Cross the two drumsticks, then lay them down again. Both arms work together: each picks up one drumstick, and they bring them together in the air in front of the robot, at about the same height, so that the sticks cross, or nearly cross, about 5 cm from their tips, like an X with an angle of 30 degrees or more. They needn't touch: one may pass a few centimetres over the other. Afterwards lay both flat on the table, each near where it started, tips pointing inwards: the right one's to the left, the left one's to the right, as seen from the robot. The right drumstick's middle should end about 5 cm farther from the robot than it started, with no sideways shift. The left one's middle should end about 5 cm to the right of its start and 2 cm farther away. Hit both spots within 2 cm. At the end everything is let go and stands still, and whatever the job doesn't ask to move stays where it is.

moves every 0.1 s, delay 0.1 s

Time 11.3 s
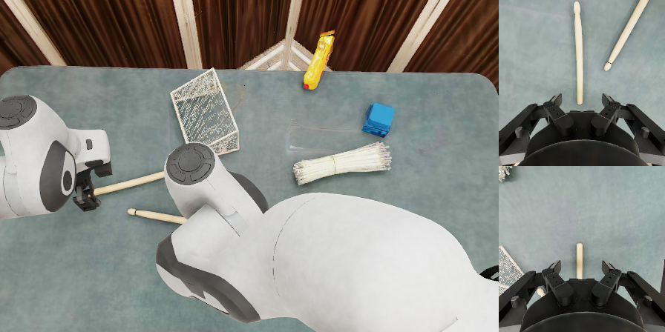C568 R478703298499600499482499402085e534561235 L411703320499600500526500403085e423558240

R495521505 L499522505
R496517505 L499517504
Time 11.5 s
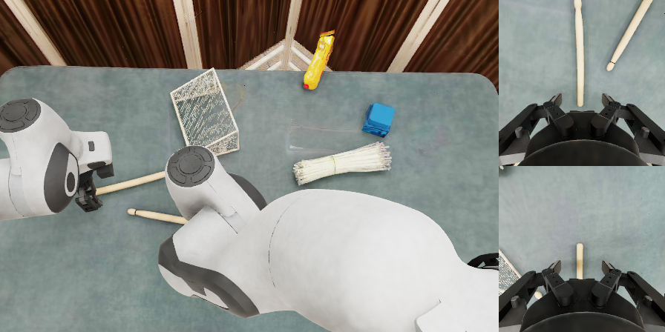C568 R477705298499600499482499402085e534562236 L411705320498600500526500403085e423559242

R497515505 L500516504
R497515504 L500515504
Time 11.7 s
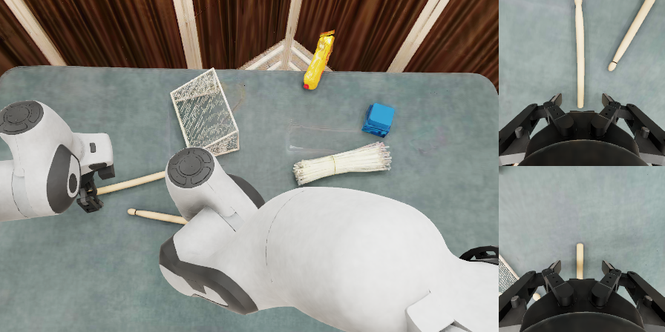C568 R477707299499600499482499402085e533564238 L411707320498600500526500403085e423560244

R497516504 L500515504
R497517504 L500517504
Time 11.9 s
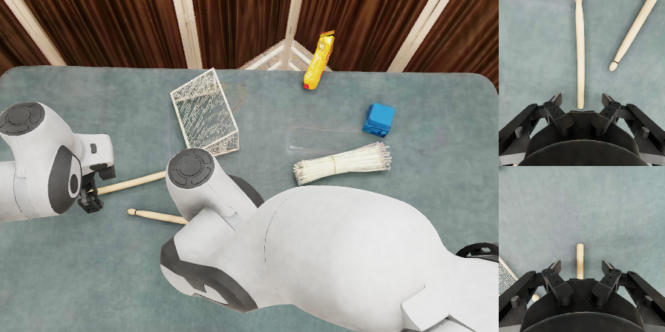C568 R477708299499600499482499402085e533564238 L411708320498600500526500403085e423560245

R497516504 L501516504
R497513504 L501513503
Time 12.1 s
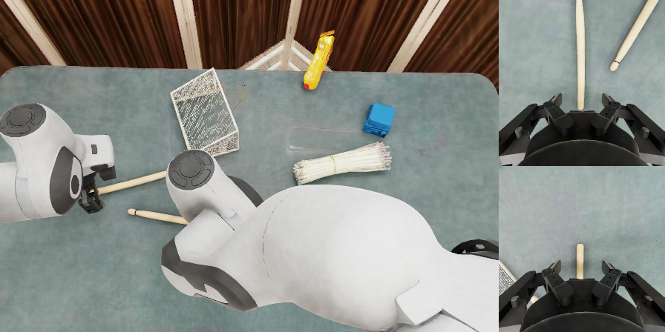C568 R477710299499600499482499402085e532565239 L411710320498600500526500404085e423561246

R498510504 L501511503
R498508504 L501508503
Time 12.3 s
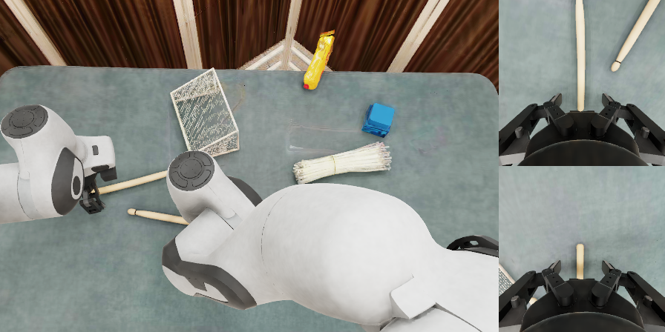C568 R477710299499600499482499402085e532565240 L411711320498600500526500404085e423561247

R498507504 L501507503
R498506503 L501507503
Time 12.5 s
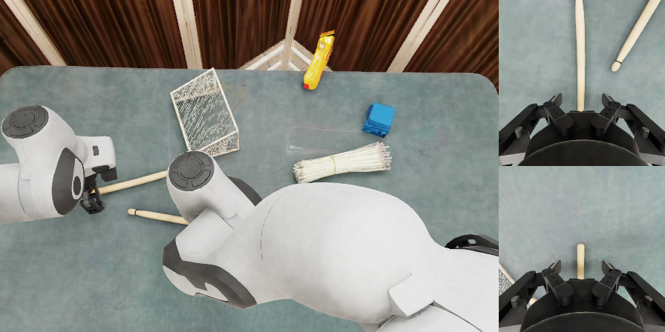C568 R477711299500600499482499402085e532566240 L411711321498600500527500404085e423562247

R498505501 L500507503
R499503501 L500506502
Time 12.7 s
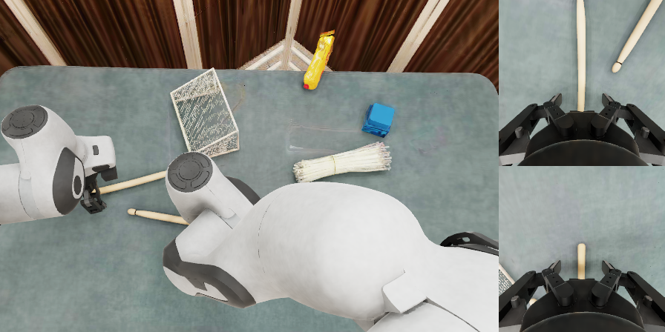C568 R476712299500600500482500402085e531566241 L411712321499600500527500404085e422562248

L500504502
L500501501
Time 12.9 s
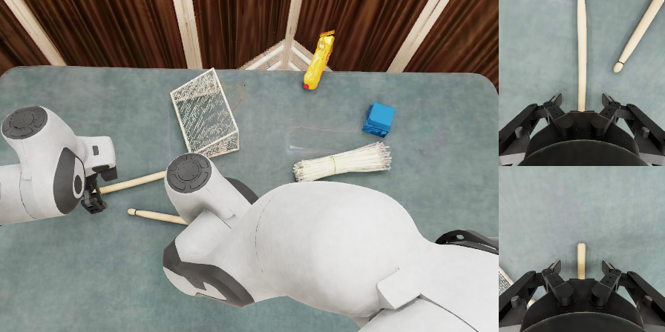C568 R476713300500600500482500402085e531567241 L411713321500600500527500404085e422563249

hold
L500497500
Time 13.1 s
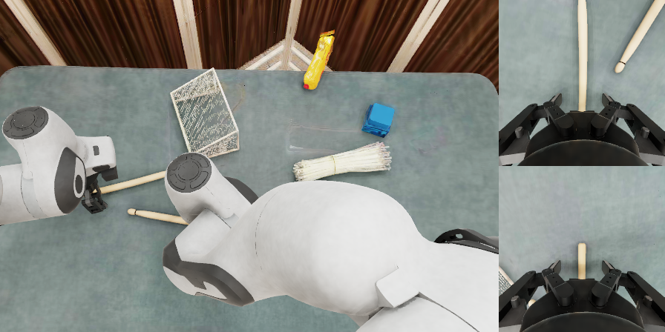C568 R476713300500600500482500402085e531567242 L411713321500600500527500404085e422563249

L500497499
R501499499 L500498499
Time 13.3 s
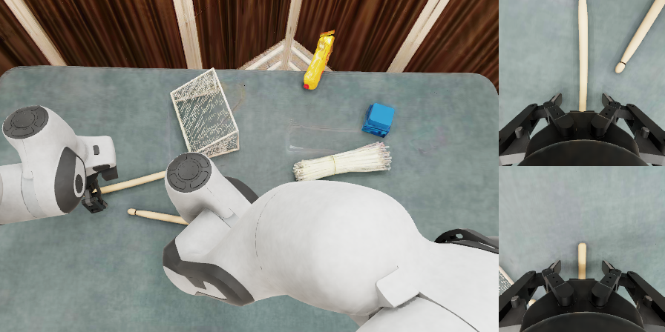C568 R476713300500600500482500402085e531567242 L411713322500600500527500404085e422563249

R501499499 L500498498
R501499499 L500498498
R501499499 L500498498
R501499499 L500498498
R501499499 L500498498
R501499499500499500460 L501498498500501500460
R500499498500499500460 L501498497500501500460
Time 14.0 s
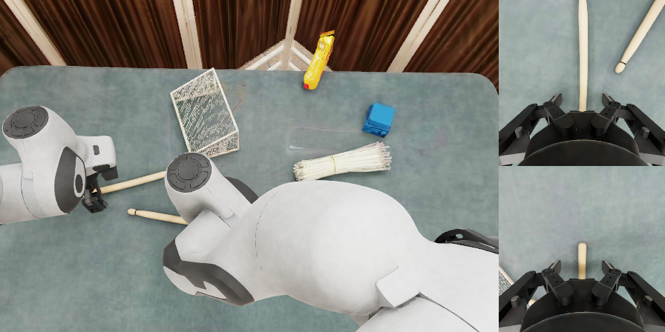C568 R476713300500600500482500402084e531567242 L411713322500600500527500404085e422563249

R500499498500499500460 L501498497500501500460
R500499498500499500460 L501498497500501500460
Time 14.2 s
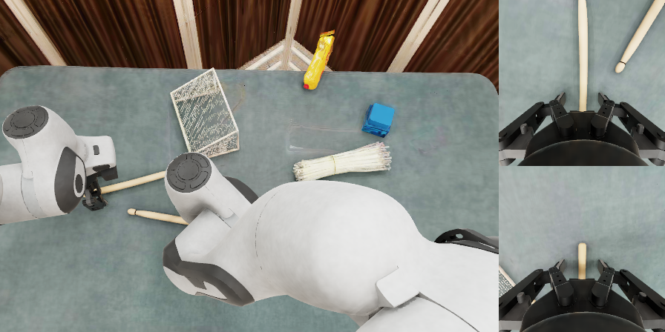C568 R476713300500600500482500402060e531567242 L411713322500600500526500404061e422563249

R500499498500499500460 L501499497500501500460
R500499498500499500460 L501499496500500500460
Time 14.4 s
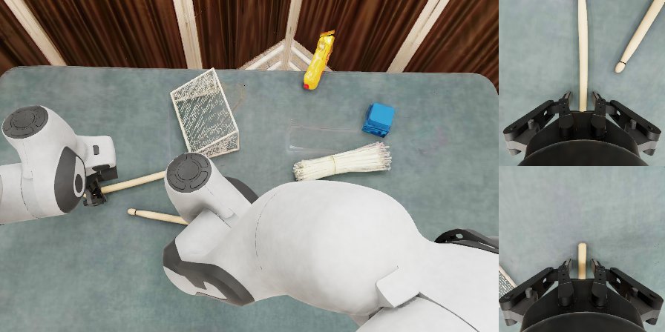C568 R476713300500600500482500402043e531567242 L411713322500600500526500403045e422563249

R500499498500499500472 L501500497500500500467
R500500498500499500485 L501500498500500500484
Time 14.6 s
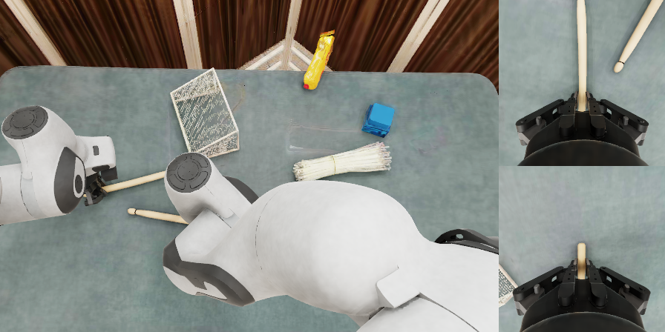C568 R476713300500600500482500402015e531567241 L411713321500600500526500403016e422563249

R500498498500499500485 L500499499500500500485
R500497498500499500485 L500498500500500500485
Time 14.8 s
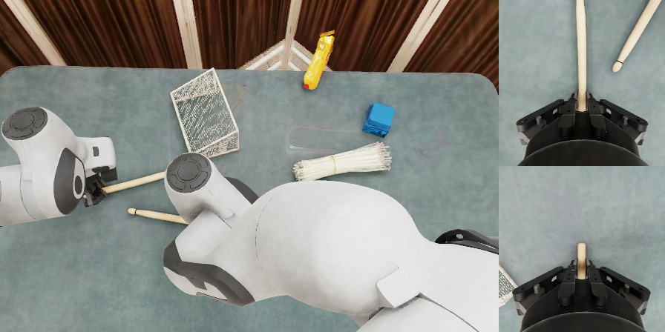C568 R476713300500600500482500402015e531567241 L411713321500600500526500403015e422563248

R500487498 L500483501500500500485
R500477498 L500469501
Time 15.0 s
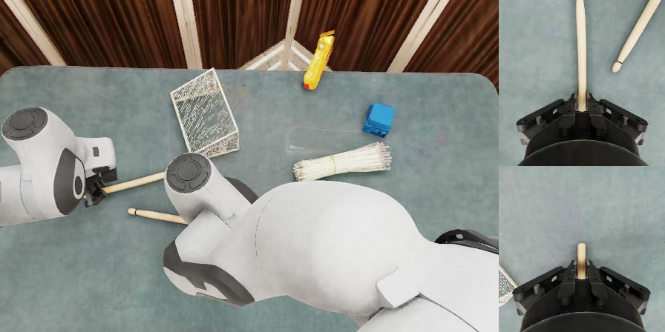C568 R476713300500600500483500402015e531567241 L411713321500600500526500403015e422563248

R502464499500500500490 L500450500
R504454499499501499490 L500436497499499500490
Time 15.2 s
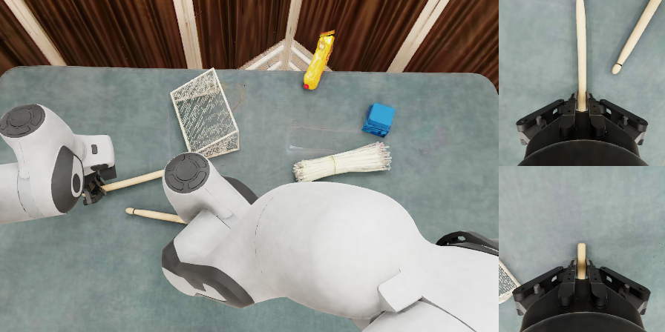C568 R475712300500600501483501401015e531567241 L411711321500600500526500403015e422562247

R508445503498506500490 L502428491499496500490
R510440505498510500490 L504426486499494501490
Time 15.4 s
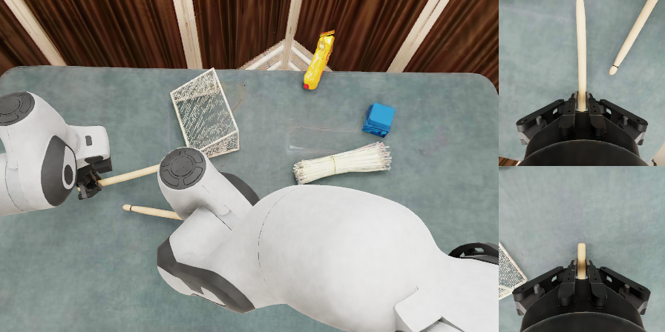C568 R475705301501600502482502402015e532563237 L412700322501600500526500403015e422557240

R513438511498515501490 L507431478499490502490
R514438515498519501490 L509438473499487502490
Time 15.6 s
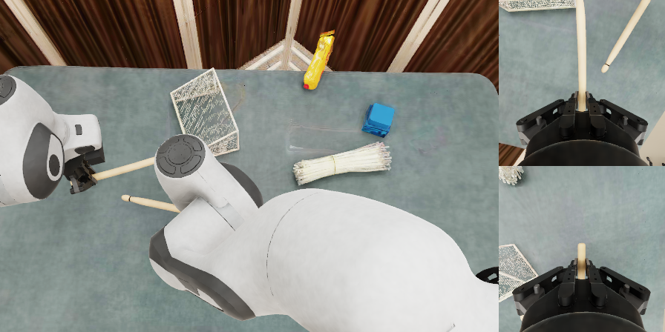C568 R476699302501600502479502402015e533561234 L413692322502600500528500404015e423554233

R513444519498523501490 L511451470499485503490
R511450522497525501490 L512462469499485503490
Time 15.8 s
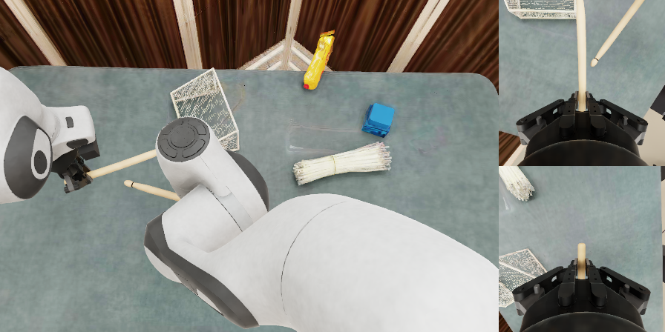C568 R479688305501600502469503405015e535557228 L415680318503600501535500406015e423550221

R505468515497519502490 L507478477499489503490
R501483508497512502490 L503490486499493503490
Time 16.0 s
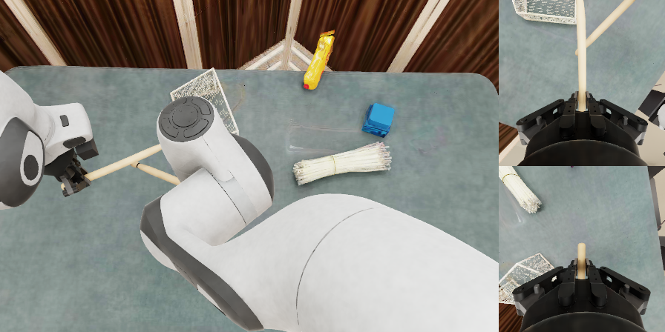C568 R481681309502600503459503409015e537555225 L417674314503600501541500409015e424548214

R498494502497507502490 L499498493499496504490
R497499498496505502490 L498501498498498504490
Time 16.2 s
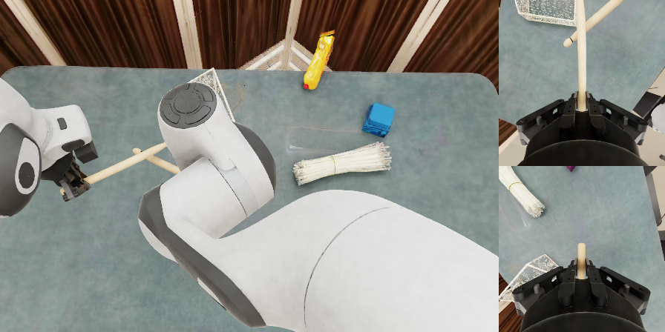C568 R482678311502600503455504411015e537555224 L418672311503600502544500410015e424547210

R497499498496504502490 L497502500498498504490
R496499498496504502490 L497501502498499504490
